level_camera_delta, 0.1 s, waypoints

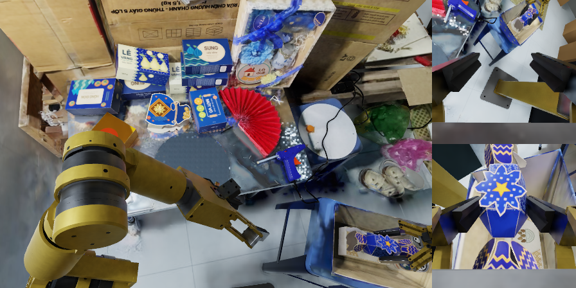R 594 809 16, -70 72 -6, 19 27 94, 64. L 144 580 65, 65 76 -9, 47 -49 -74, 78. Camera 850, 11 92 37, 99 -12 0

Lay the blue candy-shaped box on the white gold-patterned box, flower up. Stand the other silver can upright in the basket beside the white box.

R506549502510500499494 L500500500499500500502
